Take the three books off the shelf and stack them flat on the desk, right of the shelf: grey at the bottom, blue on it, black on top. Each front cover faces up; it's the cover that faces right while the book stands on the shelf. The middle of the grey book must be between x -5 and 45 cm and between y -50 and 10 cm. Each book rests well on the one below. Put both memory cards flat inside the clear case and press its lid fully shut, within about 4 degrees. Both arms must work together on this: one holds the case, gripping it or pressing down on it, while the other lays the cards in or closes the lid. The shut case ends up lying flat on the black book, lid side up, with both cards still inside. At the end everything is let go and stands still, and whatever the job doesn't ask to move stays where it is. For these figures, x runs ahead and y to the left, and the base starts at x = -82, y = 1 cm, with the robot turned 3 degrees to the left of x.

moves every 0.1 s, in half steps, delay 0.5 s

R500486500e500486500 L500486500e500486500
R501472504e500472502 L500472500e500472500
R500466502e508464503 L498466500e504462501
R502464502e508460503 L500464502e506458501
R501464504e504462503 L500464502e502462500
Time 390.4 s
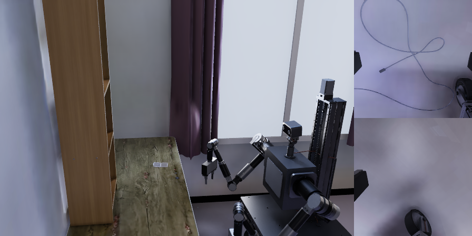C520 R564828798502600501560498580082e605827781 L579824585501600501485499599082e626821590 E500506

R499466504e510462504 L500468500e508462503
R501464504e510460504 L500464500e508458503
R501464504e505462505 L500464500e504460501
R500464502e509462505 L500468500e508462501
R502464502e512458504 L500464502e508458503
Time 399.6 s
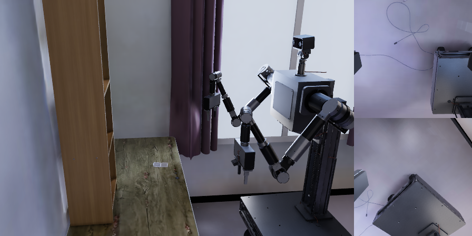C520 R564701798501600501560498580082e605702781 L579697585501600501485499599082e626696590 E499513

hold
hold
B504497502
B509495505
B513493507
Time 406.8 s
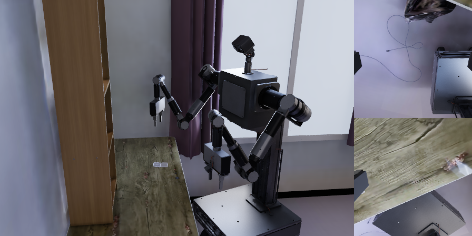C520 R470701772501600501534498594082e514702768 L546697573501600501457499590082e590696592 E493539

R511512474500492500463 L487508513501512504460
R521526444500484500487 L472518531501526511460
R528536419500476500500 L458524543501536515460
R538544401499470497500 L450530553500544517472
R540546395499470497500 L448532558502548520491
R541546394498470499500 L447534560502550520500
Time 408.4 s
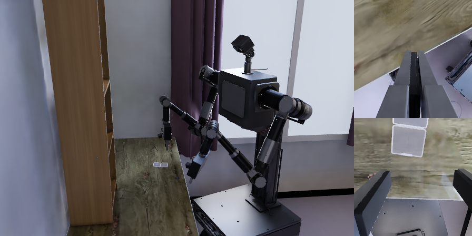C520 R488726718500600501479499598047e545707754 L517715604468593520545497589000e604708599 E493539

R536538409500472500500e475490492 L482550595534526531500
R521528440499480502500 L485548588531522528500
R513516462500488500500 L489544581528520524500
R506506483e472498507 L494530555519514517500
R502500494e462502517 L498518531512508508500
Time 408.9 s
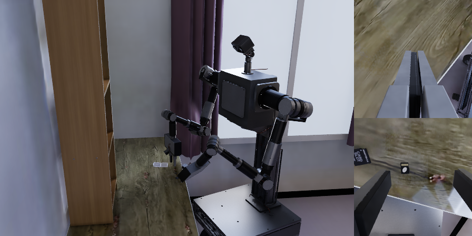C520 R500740687501600500450501587047e547705751 L507727630453570554574498567000e617716609 E493539

R495500502 L497508514505504504500
L499502504
hold
hold
R503512499500500500495
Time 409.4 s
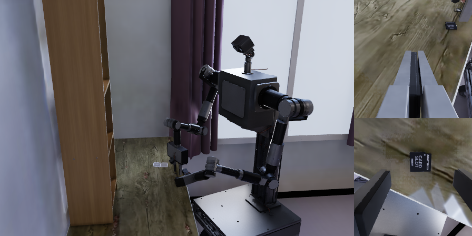C520 R502743680501600499444501583047e543704750 L505735645452551571583500556000e624720617 E493539

R504522495500498500495
R505530493500498500492
R506532494500500500492e478506520
R504526499500500500495e469506523
R494518504
R497510501
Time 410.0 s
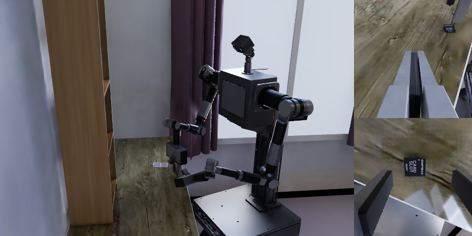C520 R502746679500600499443500582041e540705752 L505736646452550572583500556000e624720617 E493539

R500506500
R500502500500500500495e475498512
R500500500500500500495e468498514
R495500502502500501492
R499500502500500500492
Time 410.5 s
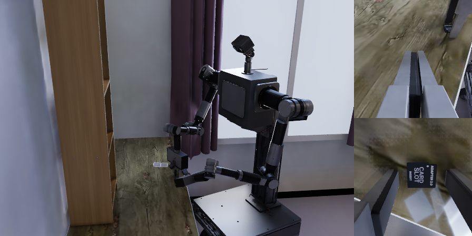C520 R503751679500600500443500582035e537706755 L505736646452550572583500556000e624720617 E493539

R500500500500500500492
R500500500500500500492e485498506
R500498500500500500495e485498506
hold
hold
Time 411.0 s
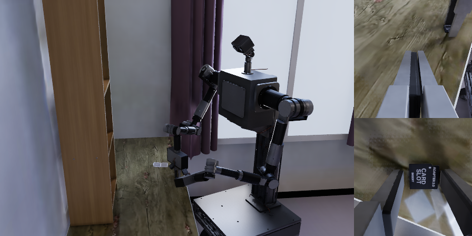C520 R503751679500600500443500582023e534706756 L505736646452550572583500556000e624720617 E493539

R500486500
R500474500500500500507
R494464511500504500500 L497500514500498500500
R488460521500510500500e470496513 L495502528
R473472548500520500500e469508534 L489508562502494501500
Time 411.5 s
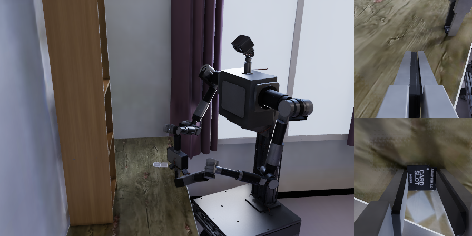C520 R503751678500600499443501582020e533706757 L505736646452550572583500556000e624720617 E493539

R457486574499528502500 L483510587504488501500
R455496588500534500500 L481512610504488501500e523508555
R453498592500536500500 L481512616504488501500e522506546
R453498594500538500500 L484514619502490501500
R453498594500538500500 L480514618502490501500
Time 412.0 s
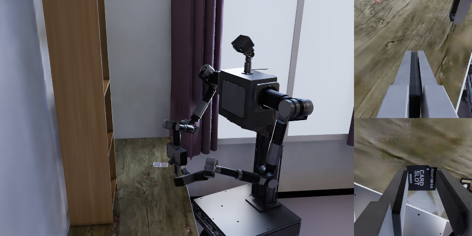C520 R499743686500600499452501588020e530707761 L503737654448550569580501560000e625721624 E493539

R455498588500534500500 L479512620504488501500e511498553
R458498583500532500500 L480512618504488501500e512498540
R471498558500522500500 L485514611502492501500
R481498536500514500500 L483510604504490501500
R492498516500506500500 L490506573502492501500e499496521
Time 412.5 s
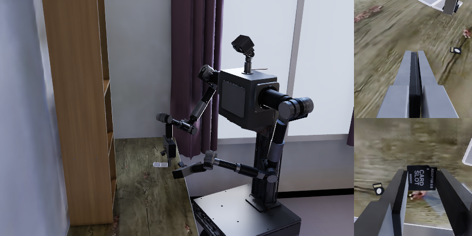C520 R487743709500600499484501599020e527712774 L496740683439547563572501569000e629722641 E493539

R499500504 L496504547502496501500e496504482
L499506521
L501502504
hold
hold
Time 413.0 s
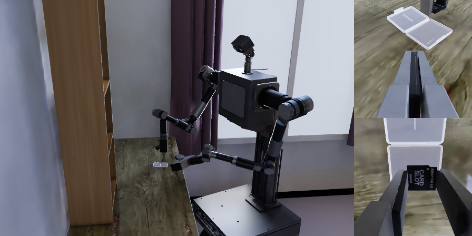C520 R481743721500600499499501600020e527714781 L492743707434545559566499575000e630720653 E493539

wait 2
R500502500 L492504506
R499506502 L483508513
R499510504 L478510520e468498470
R497510501 L473510522e463498460
R497510501 L482514515
R499510504 L489510509
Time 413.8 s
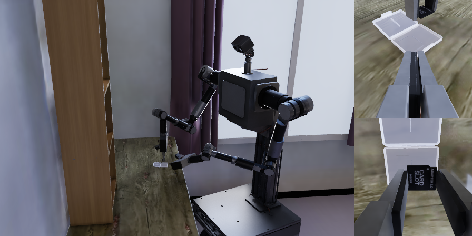C520 R481743721500600499499501600020e527714782 L491745709433545559566500575000e628721650 E493539

R499512504 L496508505e485500463
R497512501 L499506502e485502452
R499512502 L501510498
R499510502 L500508500
R500510500 L500508500e492500474
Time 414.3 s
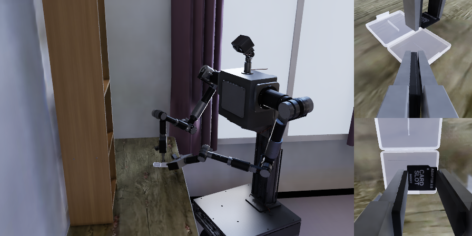C520 R480746722500600499499501600020e528715783 L486747714433545559565499576000e623721645 E493539

R500510500 L500508500e490500469
R502506501501500498514 L503506499
R500500500501500498508
hold
hold
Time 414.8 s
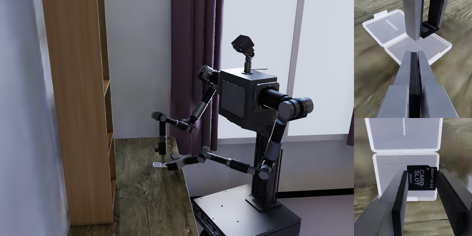C520 R480748722500600499499501600020e528715784 L485748714432544559565499576000e621721640 E493539

hold
hold
L500490500
L500478500
R502488501 L500472494
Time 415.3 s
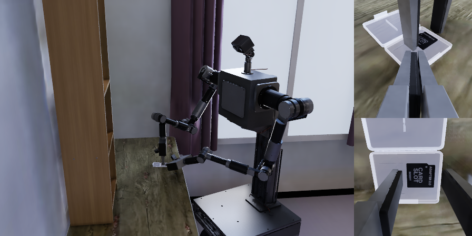C520 R480750722500600499499501600029e529715784 L485748714432544559566501575000e620721637 E493539

R502476501 L502466488
R503470492499498502511 L509472448
R506466487499494502511 L517478413e514502410
R526476460500482500500 L521484391e518500392
R542488434500470500500 L520484386
R555494420500462500500 L521486384
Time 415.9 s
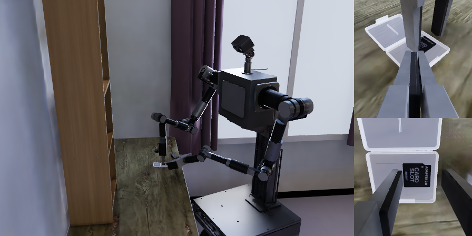C520 R481748722501600500499500600029e528715783 L486744713433545559566500575000e621721633 E493539

R559496415500460500500 L521484384
R558496417500462500500 L521486391
R555496422500464500500 L518486398
R539496443499474502500 L512490428
R525496464499484502500 L507492454
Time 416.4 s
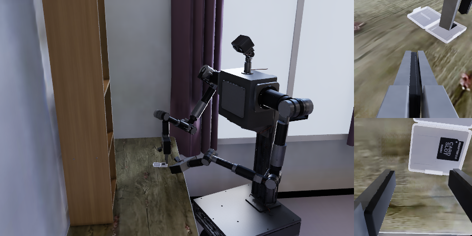C520 R489743711501600500479500598040e528713776 L492740687433545559566499575000e626720613 E493539

R510498484500494500500 L505496480
R502498494 L500498494
R500498500
hold
hold
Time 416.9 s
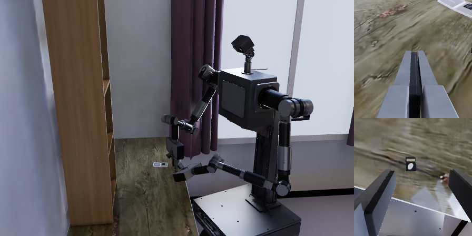C520 R500742694500600500453500588040e529710767 L497738665433545559566499575000e631716594 E493539

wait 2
R501512498500504500495
R501524498500506500495
R500532500500506500492
R500534500500508500492
R502526501500504500492
R502518501500500500494
R500512500e489500509
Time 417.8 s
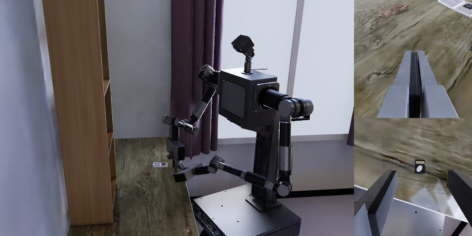C520 R500744693500600499455501589036e530710766 L497738665433545559566500575000e631715592 E493539

R499508502e484498509
R499502502500500500495
R500500500500500500495
R500500500500500500492
R500498500500500500492
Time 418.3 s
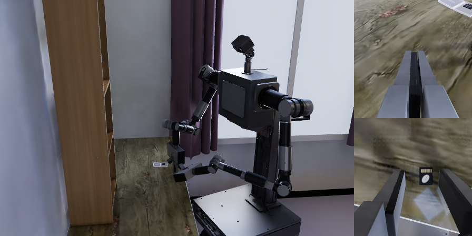C520 R501751692501600499457501590025e532711768 L497738665433545559566500575000e631715592 E493539

R500498500500500500492
R500500500500500500494
hold
hold
hold
